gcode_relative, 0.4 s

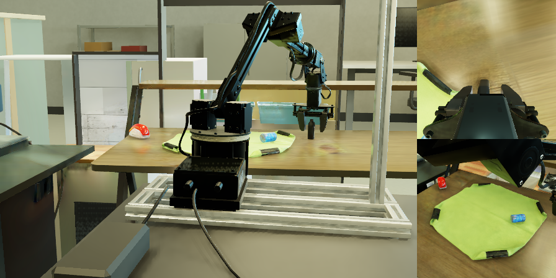R 460 -166 32, 13 -2 -99, -19 -98 -1, 37. Camera -822 -111 250, 97 15 -19, 16 -99 -1

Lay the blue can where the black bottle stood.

G91 G1 X-2.4 Y7.6 Z26.3 A0.4 B0.3 C-2.1 S51.4
